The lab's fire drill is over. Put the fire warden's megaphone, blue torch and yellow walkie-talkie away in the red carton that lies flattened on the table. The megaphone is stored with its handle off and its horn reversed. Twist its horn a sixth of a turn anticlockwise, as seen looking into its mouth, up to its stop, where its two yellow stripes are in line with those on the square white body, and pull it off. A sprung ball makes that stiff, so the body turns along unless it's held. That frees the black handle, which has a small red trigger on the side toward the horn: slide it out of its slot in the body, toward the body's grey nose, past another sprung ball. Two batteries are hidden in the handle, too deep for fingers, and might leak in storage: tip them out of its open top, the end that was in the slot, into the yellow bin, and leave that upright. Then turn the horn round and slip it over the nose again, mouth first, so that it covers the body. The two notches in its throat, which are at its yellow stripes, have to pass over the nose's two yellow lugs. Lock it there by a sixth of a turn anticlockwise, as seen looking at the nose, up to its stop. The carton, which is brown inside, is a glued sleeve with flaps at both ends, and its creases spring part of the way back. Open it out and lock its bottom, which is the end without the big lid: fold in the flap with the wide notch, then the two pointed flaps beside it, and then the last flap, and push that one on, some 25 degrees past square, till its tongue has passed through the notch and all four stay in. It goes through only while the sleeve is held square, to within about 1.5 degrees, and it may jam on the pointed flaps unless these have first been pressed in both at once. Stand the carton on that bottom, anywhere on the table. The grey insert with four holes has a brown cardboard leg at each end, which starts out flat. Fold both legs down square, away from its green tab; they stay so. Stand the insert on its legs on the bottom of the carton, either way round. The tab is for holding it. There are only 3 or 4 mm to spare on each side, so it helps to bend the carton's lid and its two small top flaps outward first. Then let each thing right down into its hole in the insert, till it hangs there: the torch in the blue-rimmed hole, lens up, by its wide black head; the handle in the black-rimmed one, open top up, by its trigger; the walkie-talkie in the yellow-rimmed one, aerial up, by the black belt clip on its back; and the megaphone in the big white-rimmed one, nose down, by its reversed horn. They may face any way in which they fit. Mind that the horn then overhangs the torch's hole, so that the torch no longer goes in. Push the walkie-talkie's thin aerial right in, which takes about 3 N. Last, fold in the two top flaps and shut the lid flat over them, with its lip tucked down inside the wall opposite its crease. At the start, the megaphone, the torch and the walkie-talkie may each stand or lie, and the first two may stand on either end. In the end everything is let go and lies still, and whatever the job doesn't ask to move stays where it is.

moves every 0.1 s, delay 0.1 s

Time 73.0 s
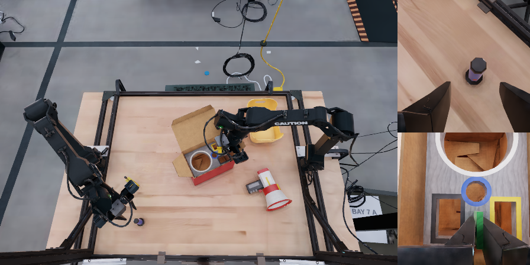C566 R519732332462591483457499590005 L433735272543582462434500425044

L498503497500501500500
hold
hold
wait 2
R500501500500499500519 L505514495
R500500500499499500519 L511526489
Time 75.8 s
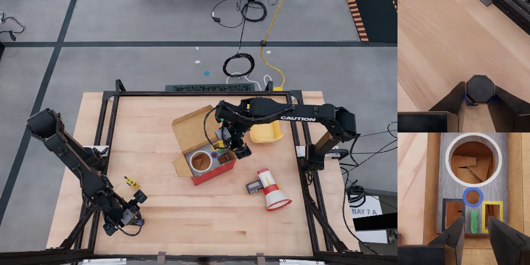C566 R519717332462591483457499590022 L438748265543581461433500426018

R494492495491502507500 L504474503502500497490
R494493494490503507507 L508478507506500493490
R492490492487503510507 L514475513510500487490
R491488491485504512508 L518471516513501484490
R490488491485504512505 L518473516513501484490
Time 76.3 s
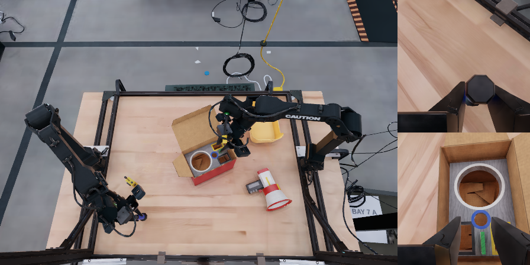C566 R515712329447579468462511592029 L442735269554578470434518428018

R490488491486503512506 L517473515512500485490
R491488490485503512500 L517474515512500485490
R491487491485504512506 L517475515512500484490
R491488491485504511505 L517477516513500484490
R491488491485504511506 L517479516513500484490
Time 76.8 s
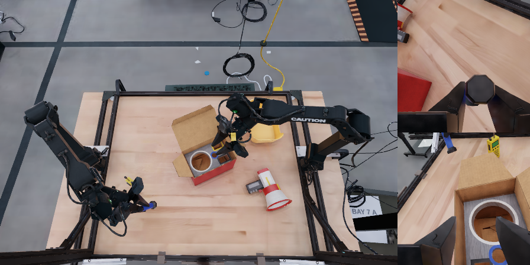C566 R510706324430556456465527590038 L451722277574566485442550436018

R492488492485504511500 L518479516513500485490
R491487492485504512506 L517480515512501485490
R491488492485504512505 L517480515512501485490
R491487492485504512507 L516481516513500485490
R492487492485504512500 L516481516513500484490
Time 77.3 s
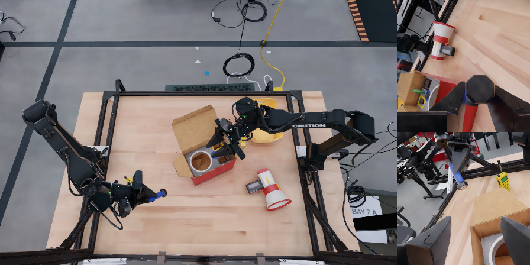C566 R505700320418528451465543583047 L460712284589546495458576451018

R492488492485504512506 L516482516513501484490
R491488492485504511500 L516482515512501485490
R491488493485504511506 L517484515512500485490
R491488493485504512500 L517485515512500484490
R495494496491503507500 L516486514513501484490
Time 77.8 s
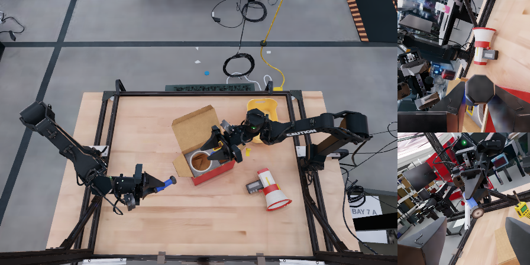C566 R501694316411498454461556573056 L468703292598521502481593469018

R499499499497501502500 L516487514513501485490
L510493508508500491490
L508495507507500492490
L509495508507501491490
L510494509508501491490
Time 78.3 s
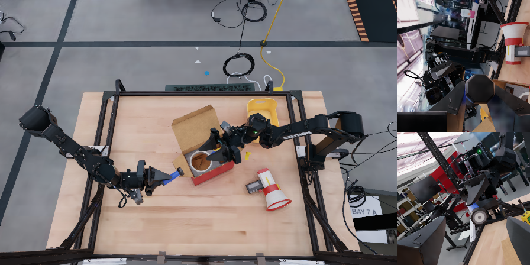C566 R500693315410492456460558571057 L475699297600501502499599485018

L506497505505500495490
L505498504504500496490
L505498504504500496490
L505497504504500495490
L504499502503501496490
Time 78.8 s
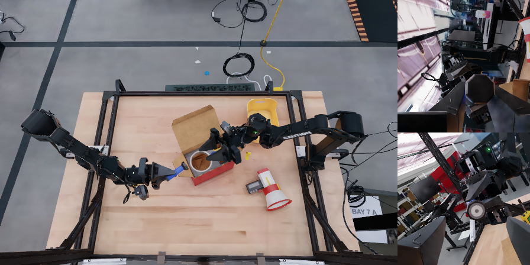C566 R500693315410492456460558571057 L478696300600490501510599494018

L504499503503501497490
L504499503503501497490
L504499503503500497490
L503498502502500497490
hold
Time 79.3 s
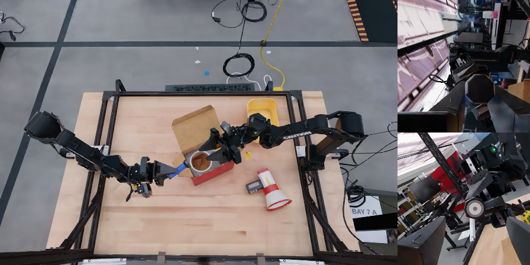C566 R500693315410492456460558571057 L480695302599484500516599498018

hold
hold
L500502499
hold
hold
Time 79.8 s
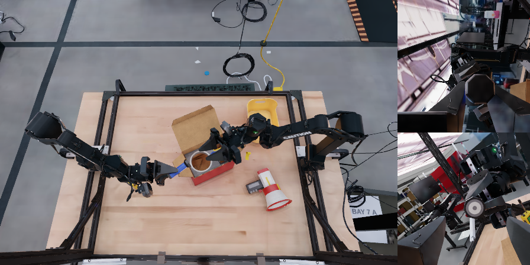C566 R500693315410492456460558571057 L480695302599483500517599499018

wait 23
R490501494
R482501489
R480501488
R484501491499500501500
R488501494
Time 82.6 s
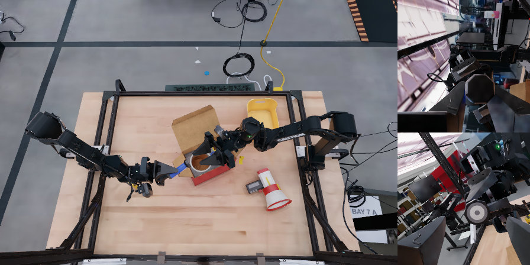C566 R494693311411492456459558571057 L480695302599483499517599499018

R490500496
R492499497
R493499497
R494500497
R495499499
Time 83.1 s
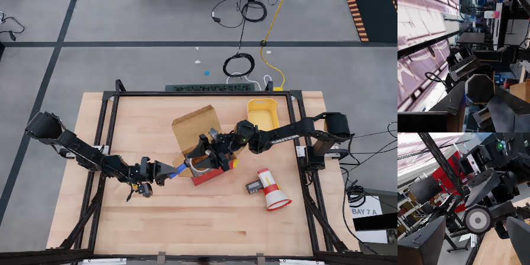C566 R490693309411491456459558571057 L480695302599483499517599499018

R495499499
R495499498
R495500498
R497500499
R498499500500500500460
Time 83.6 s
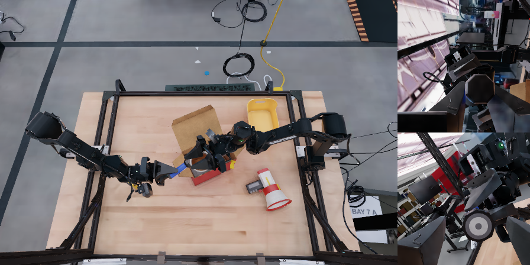C566 R487693308411491456459558570057 L480695302599483499517599499018

R499500500500500500460
R500500500500501500460
R500500500500501500471
R500501501500500500471
R500500500500500500471
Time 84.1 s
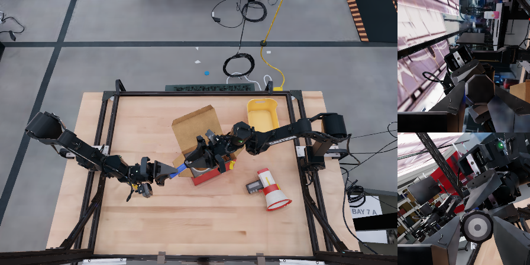C566 R487693308411491456460558571030 L480695302599483499516599499018

hold
hold
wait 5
L500500500501500500520
L500500500500500500520
L500500500500500500517
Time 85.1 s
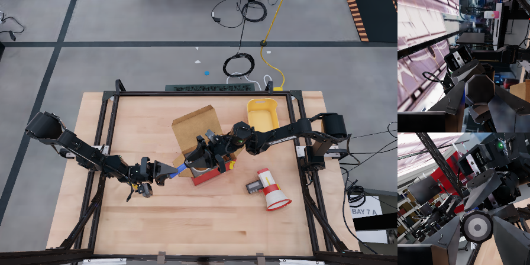C566 R487693308411491456460558571030 L480695302599483499516599499027

hold
hold
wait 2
L487503500
L473505500
L466507500
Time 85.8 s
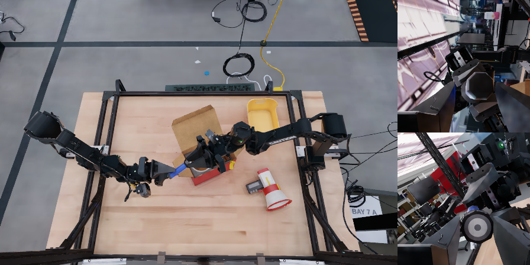C566 R487693308411491456460558571030 L477696302599483499517599499036

L466506501
R504503503505499495490 L480503504493498503500
R508506507510498489490 L492500508486496507500
R510507509512498486490 L498497510482496508500
R511507508512498486490 L498498510482496508500
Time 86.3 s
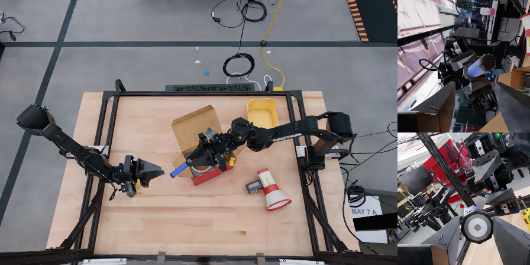C566 R489695310411504455464556575030 L466697304599489504511599488036

R511507507512498486490 L499496509482496507500
R512506508512498486490 L499497510483495507500
R512506508512498486490 L498497510483495507500
R511506509512498486490 L498497509483495507500
R511507508512498486490 L498497509483495507500
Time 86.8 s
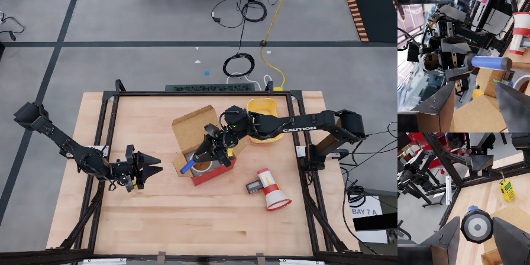C566 R495698314417534455474547584030 L465696308599504513502592460036

R511507509512499486490 L498498510482495507500
R511507509512499486490 L498497509482496507500
R511507510512498485490 L498497509483496507500
R511506509512498486490 L498497508483496507500
R511507509512499486490 L498497508483496507500
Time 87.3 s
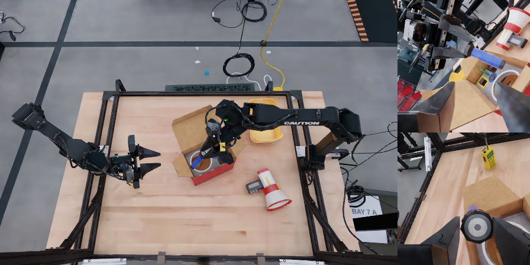C566 R500701319431562463481533592030 L464695313596521518496576435036

R511507510512499486490 L499496508482496507496
R512507510512498486490 L498497508482496508500
R511507510512498486490 L498497508483496508500
R511506510512499486490 L498498508483496507500
R512506509512499486490 L498498508483495507500
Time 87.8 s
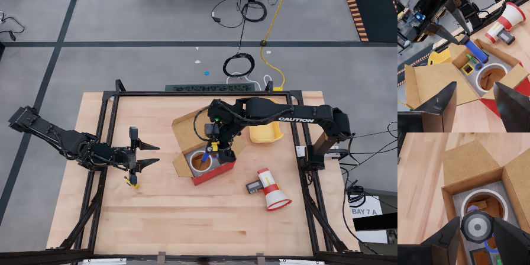C566 R506705324450583477484517597030 L463694317591539517493552415033

R512506509512498486490 L498498508483496507500
R511509510512498486490 L499498508483496507500
R511511509511498486490 L499497508483496507500
R506514507507499491490 L498498505486497506500
R502514503503500496490 L498499504490497505500
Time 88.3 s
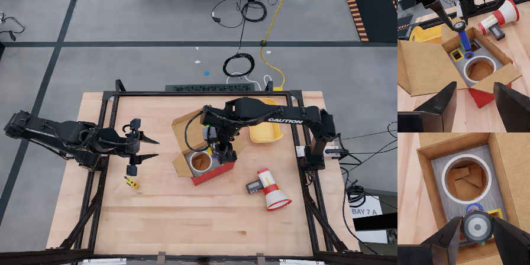C566 R512709329472596493483502599030 L462693321584554510496524403033

R500512501 L499500502493498503500
R500510500 L500500503495499503500
R501507500 L500498502496499502500
R501506500501500500490 L500499501496499502500
R500504500 L500500501
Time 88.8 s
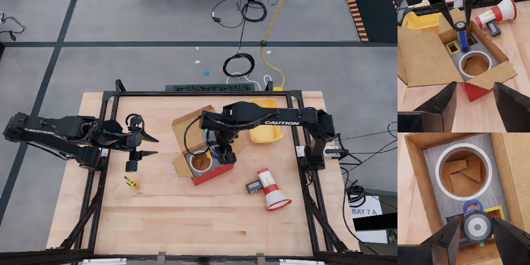C566 R512714329474596495483501599030 L462692322580559507498514401033

R500502500 L500499503495499502500
L499499504492498503500
L499498505490498504500
L499499503492498503500
L499499502496499502500
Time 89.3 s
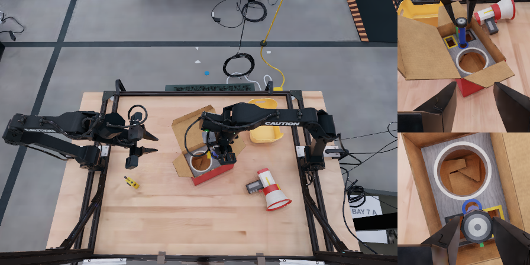C566 R512715329474596496483500598030 L461692324578563502501502400033

hold
hold
hold
hold
R499500499499500500490 L489508495501505503500
R498500500498500501490 L478518489502510506500
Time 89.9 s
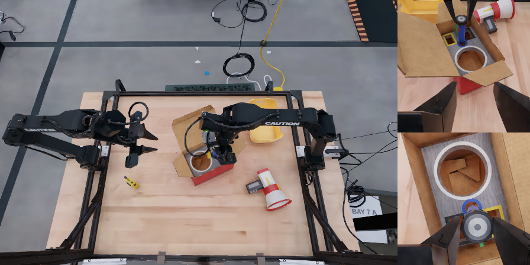C566 R512715329474596496483500598030 L461692324576564501501500400033

R497499500 L480516490501509505500
R499505499 L480515490501509505500
R500508499 L476518489502511506500
R500507500 L480515491502509506500
R500512500 L480515491502509506500
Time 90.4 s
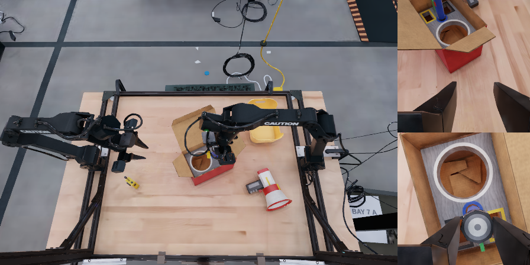C566 R512717329473596494483501599030 L450700318569572490483502401033

R499520500 L476518489502511506500
R499518499 L480515491502510505500
R499519499 L480515490501510505500
R499525500 L475518488502511506500
R500521500 L479515491501509506500
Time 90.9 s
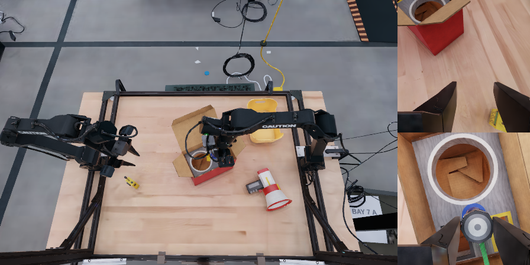C566 R511725329473596494483501598030 L439708314559578481467502406033

R500514500 L481514492501508505500
R499510500 L481514491502509505500
R500511500 L480515490502509505500
R500507500 L488508495501505503500
R500502500 L490507496501504502500
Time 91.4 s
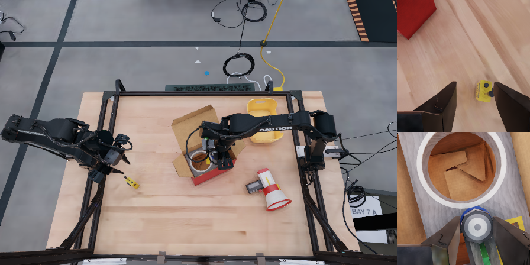C566 R511732329473596494483501598030 L430715309548584475453501412033

L490508496501504503500
L490508496501504503500
L492506497500503502500
L494505497500503502500
L495504498500503501500
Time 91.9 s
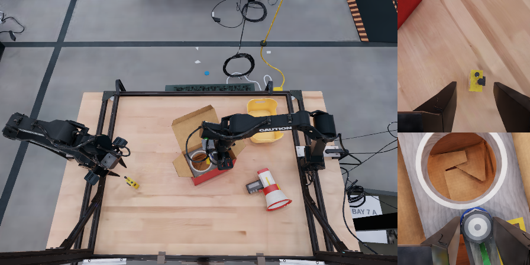C566 R511732329473596494483501598030 L426718307543586473447500415033

L495504499
L496503498501502501500
L496503498
L496502499500501501500
L497502499
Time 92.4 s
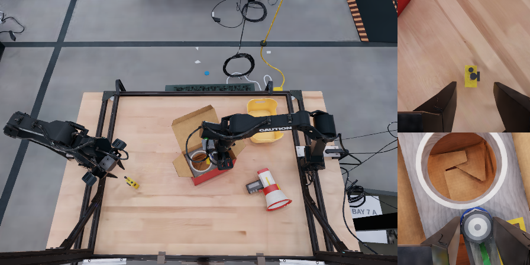C566 R511732329473596494483501598030 L423719306541587472444500417033

L498501499
hold
hold
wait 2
R500500499500500500514 L504509498500501500493
R500500500500500500511 L508518496501501500493
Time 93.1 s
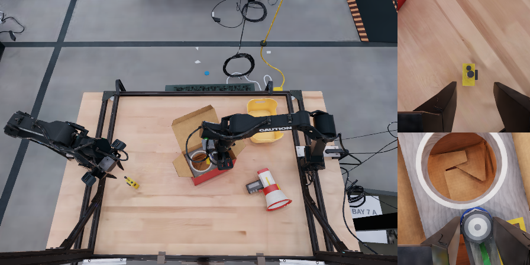C566 R511732329473596494483501598030 L423720306540587471443499418032

R499500500499500500509 L510522495501500500491
L510522495501500500495
R500485500 L506513497500500500475
R501470500 L502504499500500500477
R501464500 L500506500500500500489
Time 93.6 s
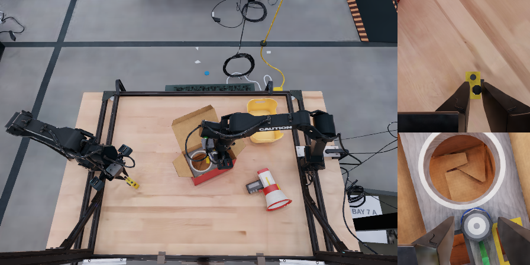C566 R511729329473596493483502598040 L427728304542586472443500418009

R501470500 L500511500500500500493
R501477500 L500513500500500500493
R501487500 L500507500500500500493
R500496500 L499509500
L499512500
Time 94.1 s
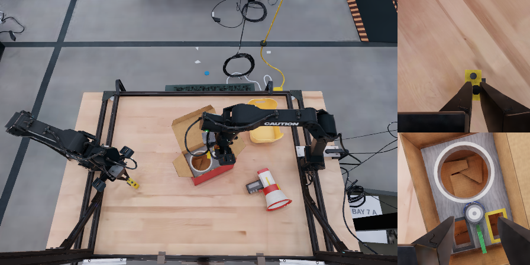C566 R512717329473596493483502598040 L427732304541587472443500418007

L499513500
L500507500
L500506501
L500507501
L499507500
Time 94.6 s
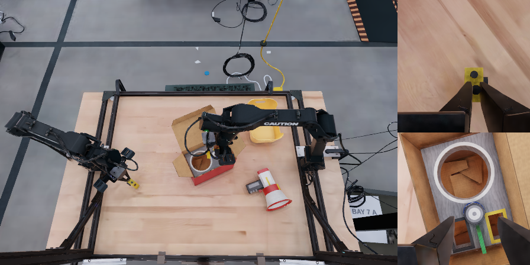C566 R511717329473596493483502598040 L427736304541587472443500418007

L500506500
L500506500
L500506501
L499505500
L499503500
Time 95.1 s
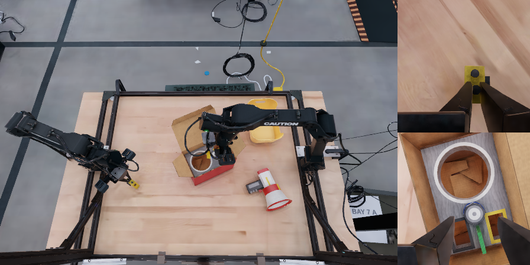C566 R511717329473596493483502598040 L427739304541586471443500418007

L499502500
L500502501500500500538
L500501501500500500538
L499501500500500501530
L500499499500500500510
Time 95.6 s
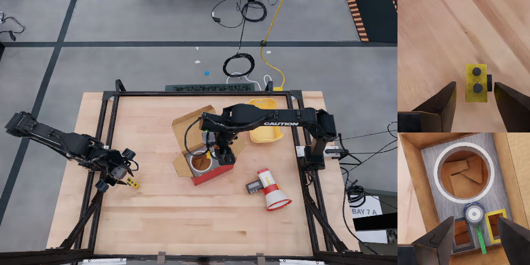C566 R511717329473596493483502598040 L427739304542586472443500418039

hold
hold
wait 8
L501504499
L502506498
L502507498
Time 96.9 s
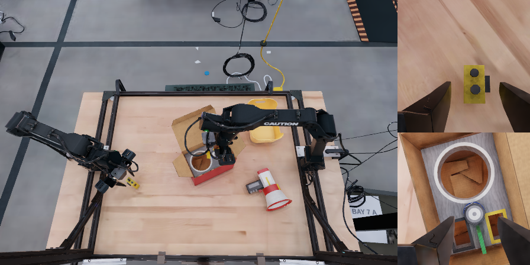C566 R511717329473596493483502598040 L427740304542586471443500418044

L501506498
L501505498
L501505499
L502504499
L501504498
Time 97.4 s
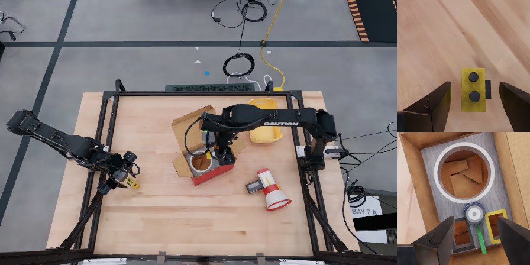C566 R511717329473596493483502598040 L427743303542586471443500418044

L501503499500499500460
L500502500500499500460
L500500501500500500468
L499500500500500501476
L500500500500500500476
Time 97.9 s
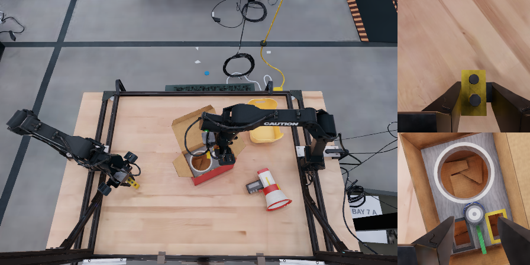C566 R511717329473596493483502598040 L428743303542586471444500417025

L500500500500500500476
hold
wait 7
L502486499
L504472498500502500490
L516462492500507499490
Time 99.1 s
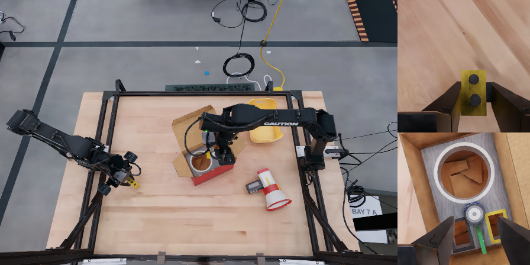C566 R511717329473596493483502598040 L428741302541587472444500417025

L525462488500511499490
L533462484500514499490
L535464483500515500490
L534471483500515500490
L532478484500514499490
